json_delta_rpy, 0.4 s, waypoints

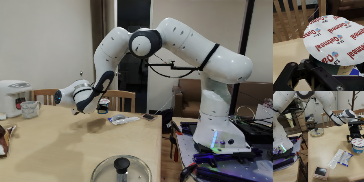R 618 -248 82, -29 -85 -44, -94 33 -1, 72. Camera 252 618 420, 14 -96 -23, -99 -15 2

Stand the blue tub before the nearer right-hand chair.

{"arm": {"position": {"x": 26.7, "y": -25.5, "z": -22.0}, "rotation": {"roll": 0.1, "pitch": 0.4, "yaw": 8.8}, "grip": 0.36}}
